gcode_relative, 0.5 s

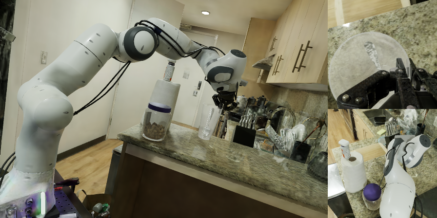R 821 -116 199, 52 27 -81, 25 -95 -15, 9. Camera -215 -656 352, 73 66 -19, 69 -69 23

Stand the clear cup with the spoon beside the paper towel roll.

G91 G1 X4.5 Y68.1 Z-0.8 A-0.3 B0.1 C3.4 S0.0
